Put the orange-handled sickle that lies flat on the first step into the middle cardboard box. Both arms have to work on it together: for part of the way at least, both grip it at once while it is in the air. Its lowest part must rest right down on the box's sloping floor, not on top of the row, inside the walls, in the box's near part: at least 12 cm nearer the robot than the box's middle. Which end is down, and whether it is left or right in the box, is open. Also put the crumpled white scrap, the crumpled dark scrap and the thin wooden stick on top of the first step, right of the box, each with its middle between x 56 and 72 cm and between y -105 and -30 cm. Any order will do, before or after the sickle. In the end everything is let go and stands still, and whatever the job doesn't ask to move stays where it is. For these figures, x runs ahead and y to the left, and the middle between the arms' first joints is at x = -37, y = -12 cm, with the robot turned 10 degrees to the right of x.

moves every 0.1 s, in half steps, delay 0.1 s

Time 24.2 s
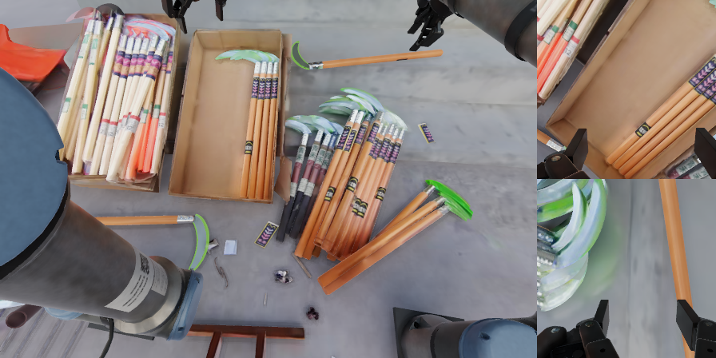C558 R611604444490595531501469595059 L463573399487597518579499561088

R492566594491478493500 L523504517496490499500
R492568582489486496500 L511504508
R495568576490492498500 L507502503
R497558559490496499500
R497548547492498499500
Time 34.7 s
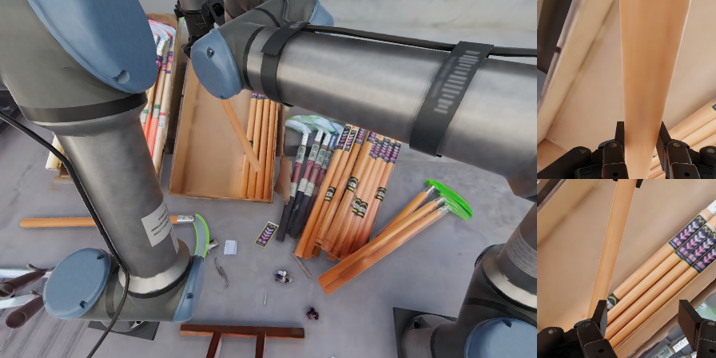C558 R486600389487592538573483566062 L454620423501600492588503547027

R579528381493476497500 L493534497508548501490
R573534378492474497500 L495534497508548503490
R569540377492470497500 L496534499508548503490
R566540375490470498500 L496534499510548502490
R562548376492470497500 L496532499508544501490
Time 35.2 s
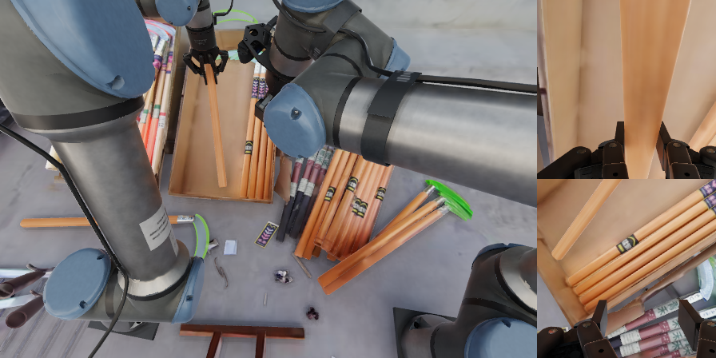C558 R504606362482594530559486580062 L453628423498600500599502511027

R558552376492470497500 L496528499508540501490
R547566378492468497500 L496520501506530501490
R539572379490468498500 L496514501504522501490
R523588381490468498500 L496506501502510500490
R514594387490468498500
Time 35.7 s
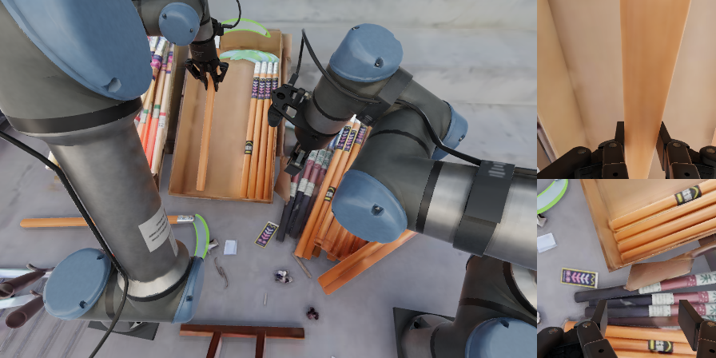C558 R516620334478596518537491592062 L452633423498600505599503486027

R499604395490468498500
R490606402490468498500
R481602416492472497500
R479594428493476497500
R482570450496484499500
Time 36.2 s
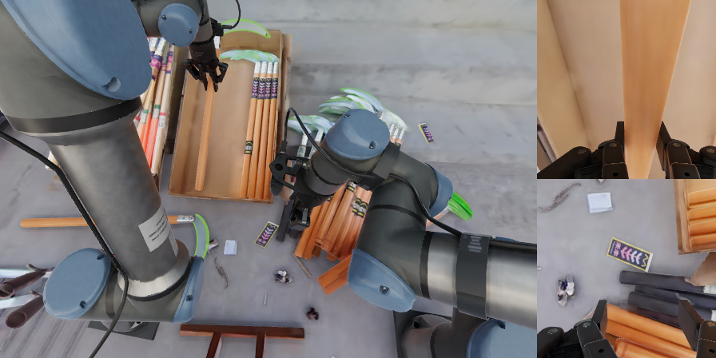C558 R515642312477597506514497599062 L452633423498600505599503485027

R486554462496488499500
R493528481498494498500
R497514490
hold
hold
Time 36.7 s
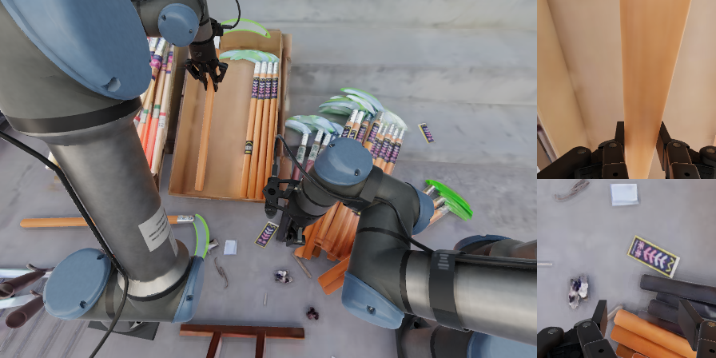C558 R512651306477597502507499600062 L452633423498600505599503485027

R500508488 L501512504496500501490
R500516476 L501524508490500501490
R500526460498500500500 L502540512484500504490
R501528451 L502544514482500505490
R501538437496500501495 L502548514482500503490
R502544429496500501495 L502548516482500503490
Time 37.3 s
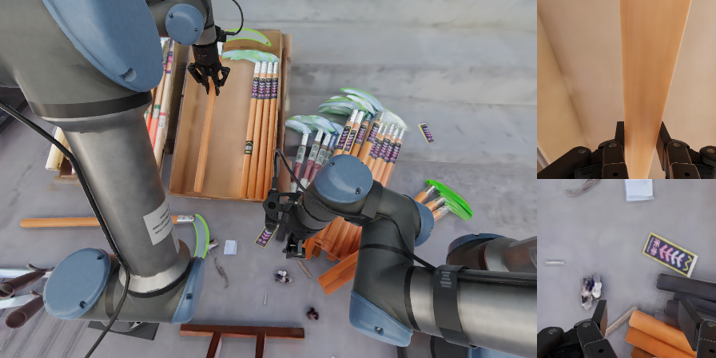C558 R513655298477597501507500600062 L452639425496600496599503485027

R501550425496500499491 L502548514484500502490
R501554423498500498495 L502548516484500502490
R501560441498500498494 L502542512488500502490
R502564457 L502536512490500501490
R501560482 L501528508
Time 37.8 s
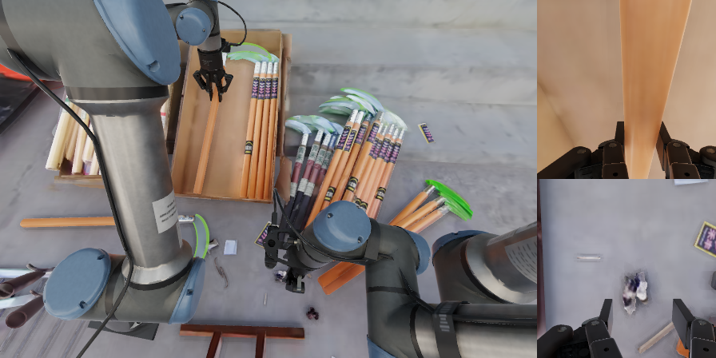C558 R512667283477597499507503600052 L452649428495599485599503484027

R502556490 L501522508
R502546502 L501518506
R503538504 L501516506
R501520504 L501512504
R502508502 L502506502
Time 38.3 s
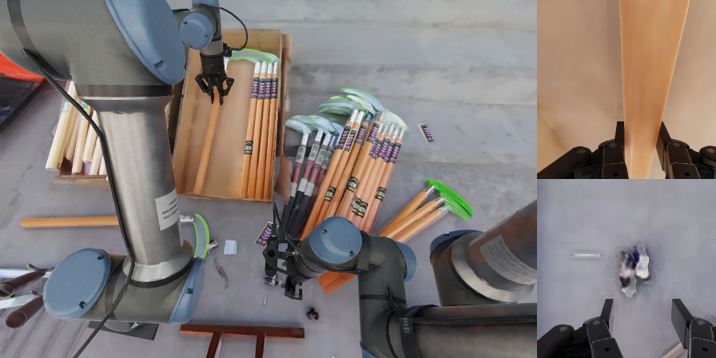C558 R512677282477597499507503600051 L452654429495598483599503484027

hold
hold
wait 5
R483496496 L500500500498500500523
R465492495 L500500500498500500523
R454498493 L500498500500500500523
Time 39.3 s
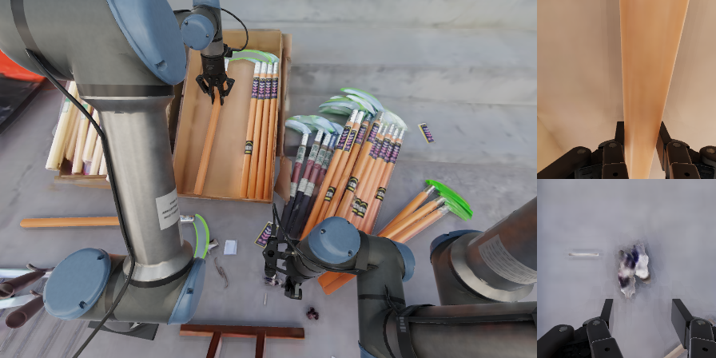C558 R511677282478597499507503600051 L452654430495598483599503484030

R461508494 L500498498500500500517
R477512495 L500482502500500500505
R488504498 L501464506
L504434512
L506414511502500500500
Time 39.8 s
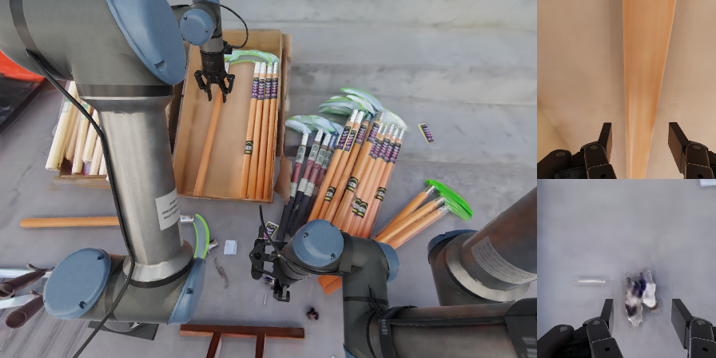C558 R505678281478597499507503600051 L453650430495598482599503484050

L516392498510500499500
L524384484516500496500
L535378462521500495500
L539382452525500492500
L538394446525500494500
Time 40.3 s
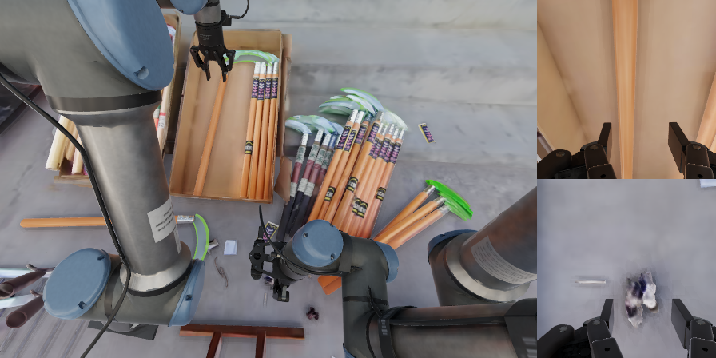C558 R505678280478597499507503600051 L457626427497600492599502485050

L534408455523500493500
L526432468518500495500
L521450475514500496500
L510474486508500499500
L503488493
